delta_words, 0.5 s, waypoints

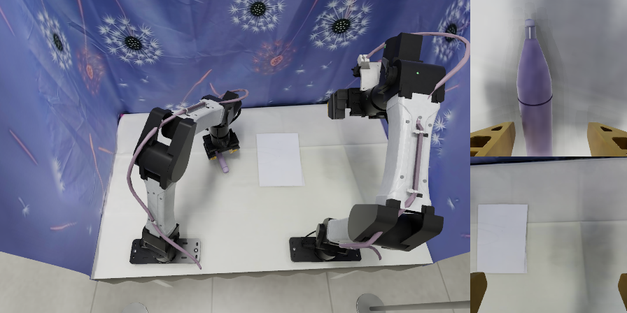R 298 563 446, -1 89 46, 100 0 2, 94. L -47 844 485, 1 100 1, 93 -1 36, 50. Camera 870, 0 87 49, 100 0 0

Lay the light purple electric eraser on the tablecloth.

L left 6 down 7 near 10 tipnear 2 tipleft 1 close 50
